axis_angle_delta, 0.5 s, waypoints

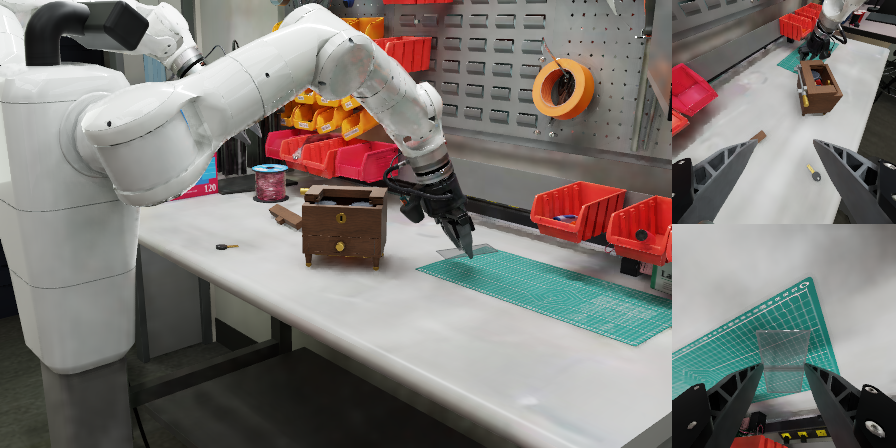R 651 -214 47, 33 -20 -92, 51 86 0, 48. L 493 238 222, 35 -57 -74, -86 -52 0, 68. Camera -434 -978 471, 67 69 -28, 72 -70 0

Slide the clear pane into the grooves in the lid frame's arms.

right position: -5.5 5.2 13.0; rotation: 0.12 0.10 -0.99 7.6; gripper: 0.5
left position: 0.0 0.0 0.0; rotation: -0.09 0.70 -0.71 0.1; gripper: 6.7
